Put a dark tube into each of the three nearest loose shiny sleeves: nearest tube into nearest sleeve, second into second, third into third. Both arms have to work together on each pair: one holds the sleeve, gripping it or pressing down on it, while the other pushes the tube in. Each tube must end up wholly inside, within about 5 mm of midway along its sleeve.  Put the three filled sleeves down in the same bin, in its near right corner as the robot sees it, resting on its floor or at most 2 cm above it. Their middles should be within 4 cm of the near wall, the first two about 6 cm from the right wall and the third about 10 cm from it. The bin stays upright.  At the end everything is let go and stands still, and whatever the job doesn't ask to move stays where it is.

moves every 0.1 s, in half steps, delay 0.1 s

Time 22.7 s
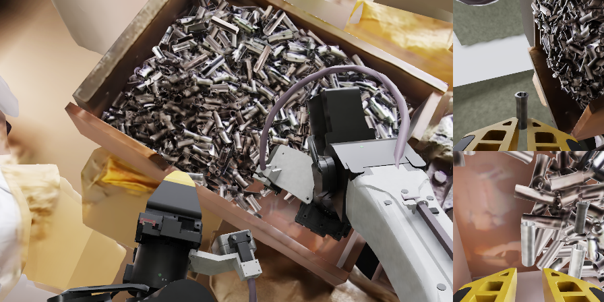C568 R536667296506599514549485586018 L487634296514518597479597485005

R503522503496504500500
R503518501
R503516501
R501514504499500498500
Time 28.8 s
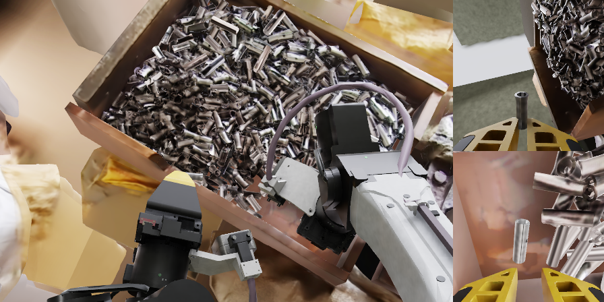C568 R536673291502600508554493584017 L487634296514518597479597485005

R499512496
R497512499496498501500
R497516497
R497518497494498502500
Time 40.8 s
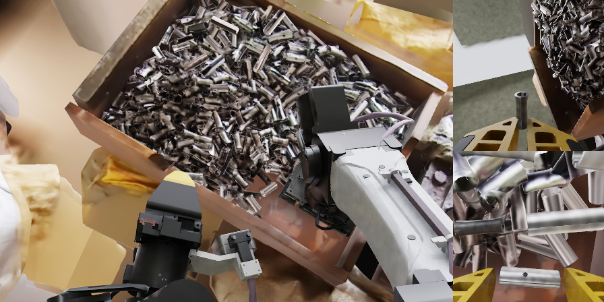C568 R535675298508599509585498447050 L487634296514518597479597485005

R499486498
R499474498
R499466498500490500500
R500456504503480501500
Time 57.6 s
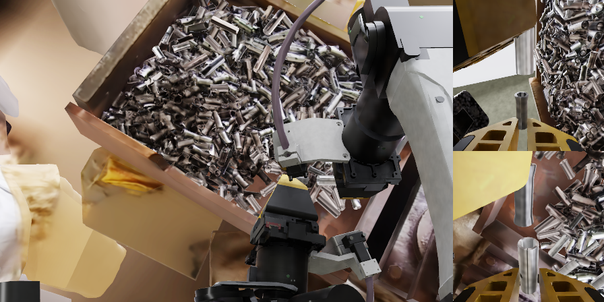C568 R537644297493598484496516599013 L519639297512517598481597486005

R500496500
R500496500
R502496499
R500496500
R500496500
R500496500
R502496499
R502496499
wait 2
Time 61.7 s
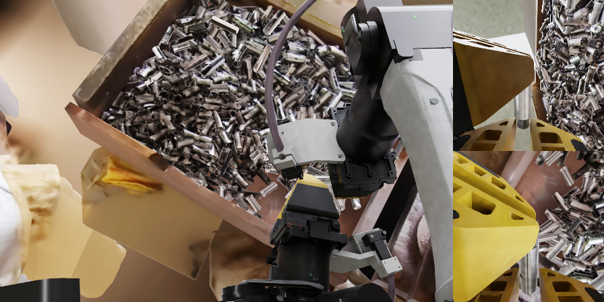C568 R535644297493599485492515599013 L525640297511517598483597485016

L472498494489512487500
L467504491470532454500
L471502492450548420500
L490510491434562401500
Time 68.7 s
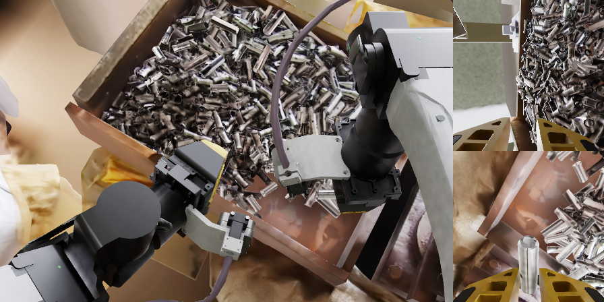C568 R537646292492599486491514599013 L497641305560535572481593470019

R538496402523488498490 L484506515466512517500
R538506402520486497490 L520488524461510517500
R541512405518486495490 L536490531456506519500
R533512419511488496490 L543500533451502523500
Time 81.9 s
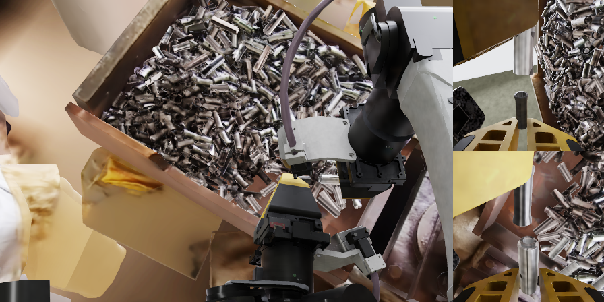C568 R537644297489598485496515599013 L519639297508516598481597486005

L512506504
L507502502
L504500500
hold
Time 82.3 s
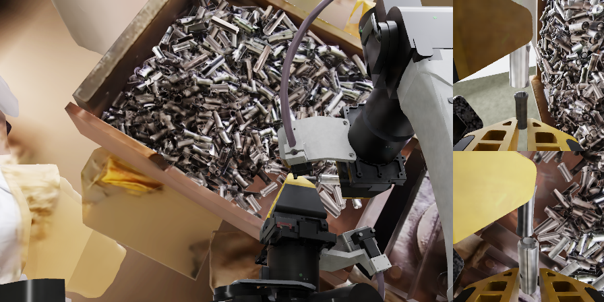C568 R537644297489598485496515599013 L521640298508516598480597486005

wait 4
R498500501501496502490 L498500501500500506496
R498500501501494502490 L498500501502500510496
R493500498501492502490 L498500501502500510496
R489500500501492502490 L498500501501500508496
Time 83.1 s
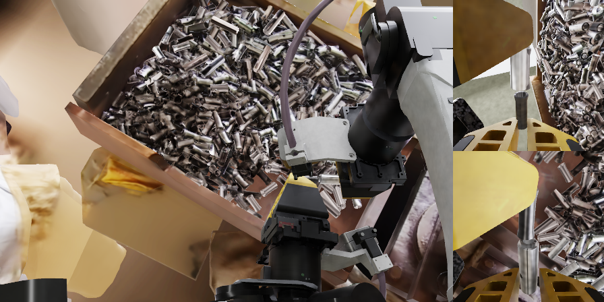C568 R537644297489598485495515599013 L521640298508516598479597486005

R485500499501494502490
R485500499500494500490
R487500499
R489500500
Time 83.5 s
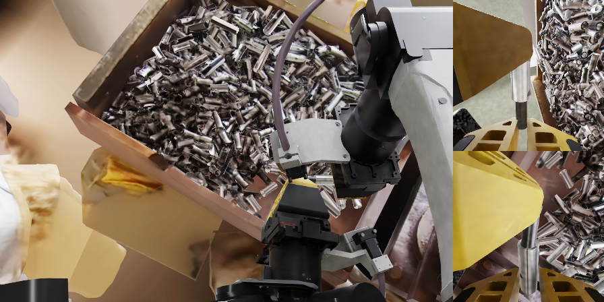C568 R535644297489598485491514599013 L521640298508516598477596486005

R496500500
hold
hold
hold
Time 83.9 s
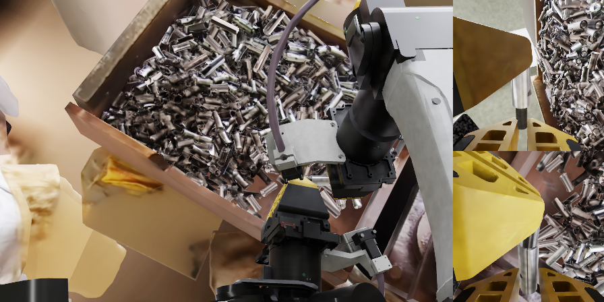C568 R534644297489598485490514598013 L521640298508516598476596486005

R504500500
R511500500500504500490
R518500502500506500490
R522500502500508500490
R526500501500508500490
R529500502500510500490
R524498501500508500490
R520498501500506500490
R515510499500496500490 L448490498
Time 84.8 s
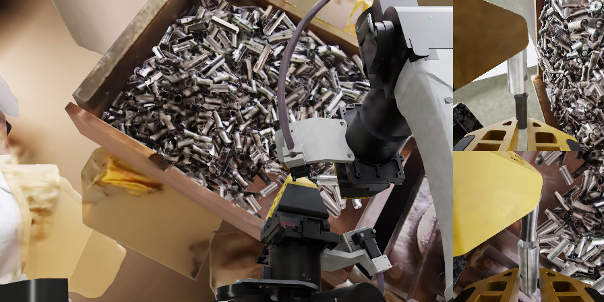C568 R537644297489598485493515599013 L521640298508516598476596486005

R514522497499486498490 L397480499499500496495
R511540489500470496490 L353470496500500494496
R510558477497458493490 L342462501498500490496
R508566465495450491490 L342470501498500494496
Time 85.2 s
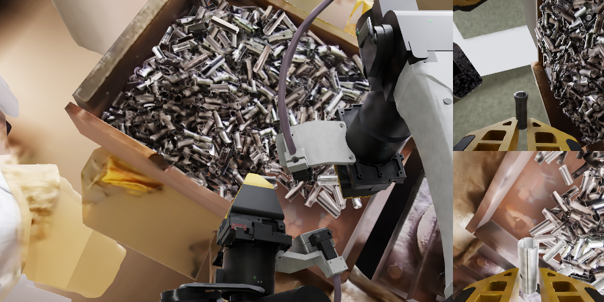C568 R537647297490598485485513598013 L505636297507515599478597487005

R505562462496444489490 L345478499497502497495
R501560463498446490490 L400494497
R504558464500450489490 L454506498496506501496
R505558468502464493490 L491522499496508506495
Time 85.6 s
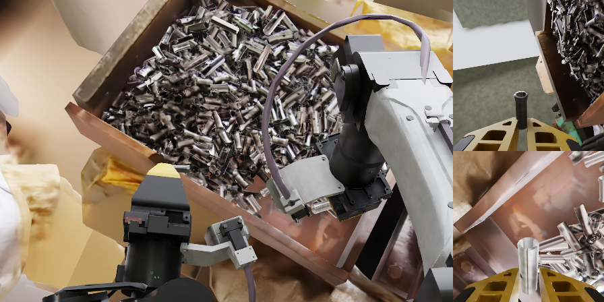C568 R537659293497598481462516591013 L483629297506514599484598487005

R506556470502474493490 L494526500497506508496
R505558473502484495490 L494520500496504506495
R503562473500490496490 L494520500495504504495
R503556473499494496490 L496516500
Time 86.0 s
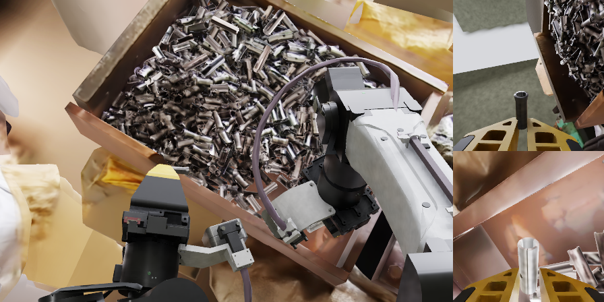C568 R536671291501599483451515586013 L483630297507515599481597487005

R503552473496496495490 L497508499
R503544473494498496490
R505540473494498496490
R506526476496498495490
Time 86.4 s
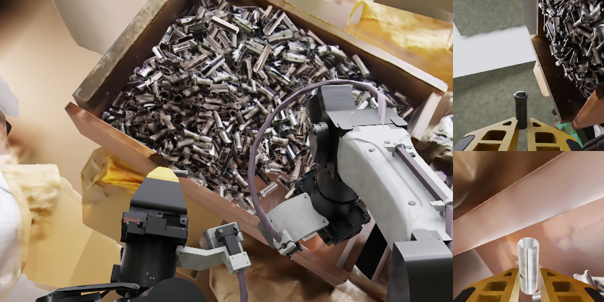C568 R535677290501599484449514585013 L482632297508516598480597485005

R507520480496500495490
R509516484496500495490
R509516484
R509516484
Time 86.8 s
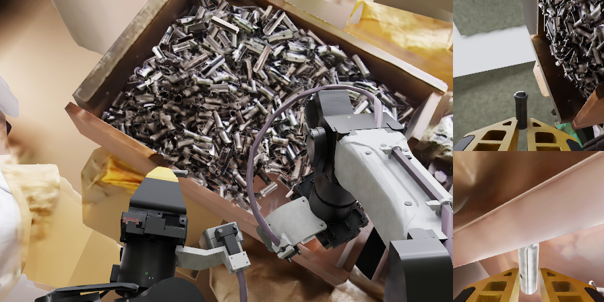C568 R535678289501599484449515585013 L482632297508517598481597485005

R509516484
R508512486
R509508490
R507504495
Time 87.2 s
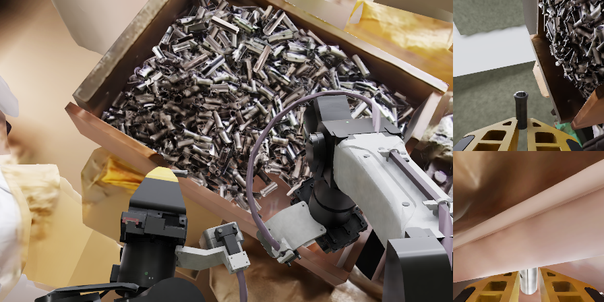C568 R535679287501598482449516584013 L482632297508517598481597485005

R506502498
R506502498
R506502498499500498514
R506502498499500498505
R504500499
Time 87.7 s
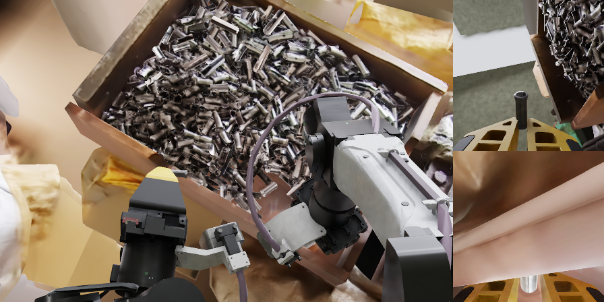C568 R535680287502598482448516584018 L482632297508517598481597485005

R503500497
R503502497
R503502497
R503500497
R503500497
R503500497
R502488510504502499500
R502476523510502498500
R501446525508502499500
R500414523504502499500
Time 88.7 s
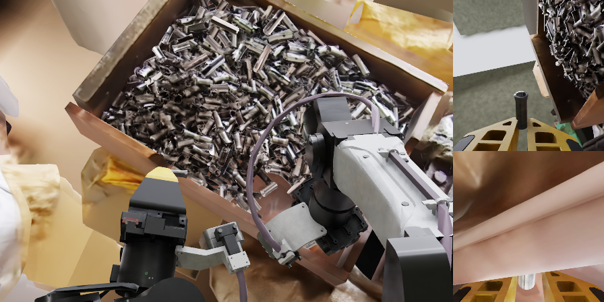C568 R535679287502598482448517584018 L482632297508517598481597485005

R501396532508512499500
R502394540518520502500
R508408544529540502500
R513422546535558502500
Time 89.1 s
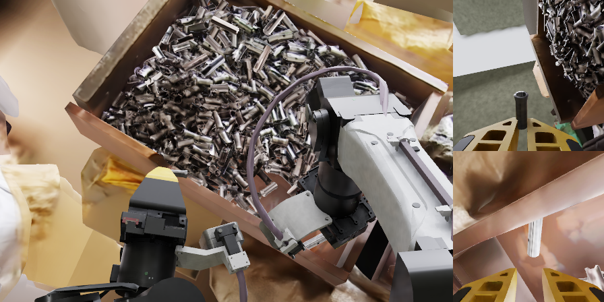C568 R536670288504598479452520585018 L482632297508517598481597485005

R523434549539576502500
R527444549543588501500
R529450538542594503500
R530454527537596503500
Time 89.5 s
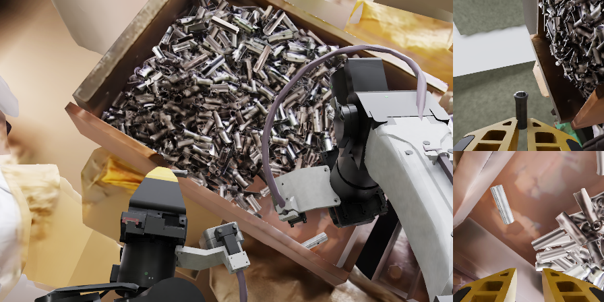C568 R540664296502600498484503599018 L482632297508517598481597485005

R532460526536594504500
R530462527536592504500
R528480522527576505500
R524492517519560504500
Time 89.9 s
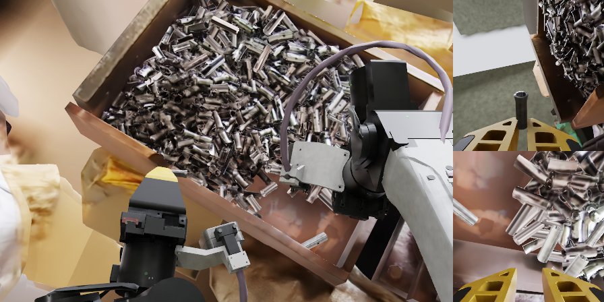C568 R544662300505599514526485595018 L482632297508516598481597485005

R518514513508540503500
R512530510501526504500
R508528503500516504500
R505516496498510505500
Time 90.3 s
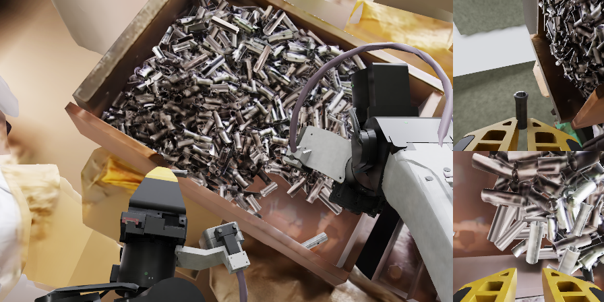C568 R546665303509598517543481588018 L482632297508516598481597485005

R504496500501506504500
R504492505503506503500
R504490505503504503500
R503492503504504505500
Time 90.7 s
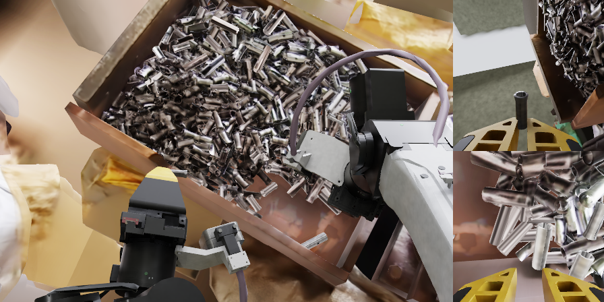C568 R547667302509598515545482588018 L482632297508516598481597485005

R501492504503504503500
R500492504
R497492503
R497492503
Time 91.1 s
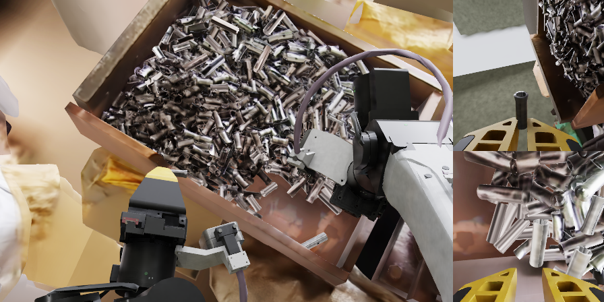C568 R547667302509598516547482586018 L482632297508516598481597485005

R497492503
R497492503
R497492503
R497492503
R497492503
R497492503
R499492503
R499494503
R499494503
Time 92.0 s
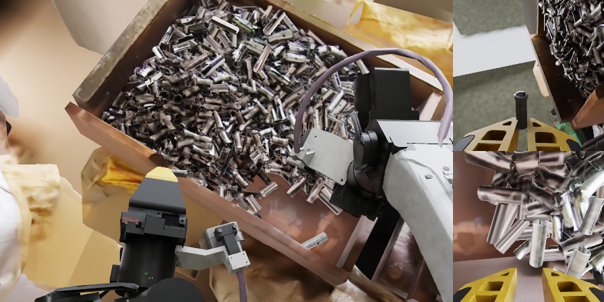C568 R547667302509598516547482586018 L482632297508516598481597485005

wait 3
R501502508503502501500
R502504512504504499500
R506508515504506499500
R507510519506506498500
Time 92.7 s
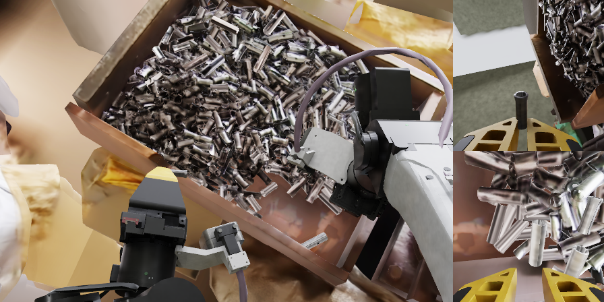C568 R547666303509598517548481586018 L482632297508516598481597485005

R508518514502508499500
R507524508499510498500
R507526506497510499500
R507532502495508498500
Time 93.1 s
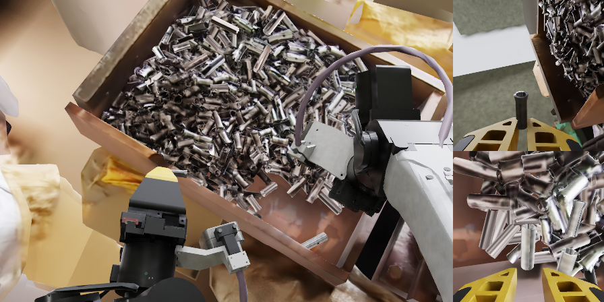C568 R547666305509598520550479584018 L482632297508516598481597485005

R506536498491506499500
R505538496491504499500
R502536495489502500500
R502534493489502500500
